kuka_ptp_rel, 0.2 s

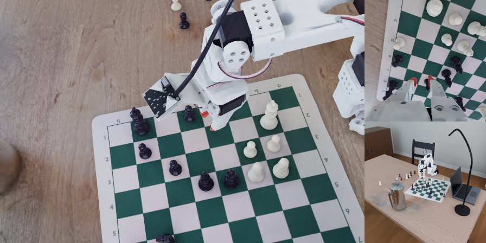R joints -11 4 -1 76 113, 222 48 86, 16 5 -99, -51 86 -4, 17. Camera 212 268 511, 10 -46 -88, -99 -2 -11

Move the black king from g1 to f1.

PTP_REL {A1 3.93, A2 9.80, A3 -11.36, A4 -5.55, A5 -7.34}
GRIP(25.2)
